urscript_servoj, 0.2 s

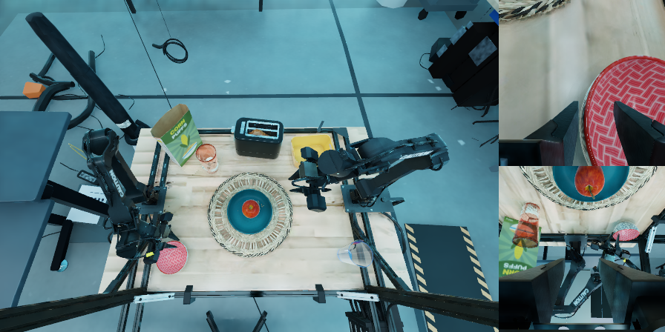R joints 13 74 83 -56 11 9, -42 -115 319, 2 69 -73, -100 0 -2, 34. L joints -77 62 17 -16 -33 -70, -188 316 61, -25 -64 -72, -96 9 26, 24. Camera -264 18 933, 42 0 -91, -1 -100 -1
servoj([0.2253, 1.2969, 1.4435, -0.9713, 0.1854, 0.1618]) # right
rq_move(146) # right
servoj([-1.3447, 1.0901, 0.2933, -0.2724, -0.5694, -1.2179]) # left
rq_move(177) # left

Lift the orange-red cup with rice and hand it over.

rq_move(145) # right
servoj([-1.4013, 0.9306, 0.3956, -0.5901, -0.6055, -1.3047]) # left
rq_move(147) # left
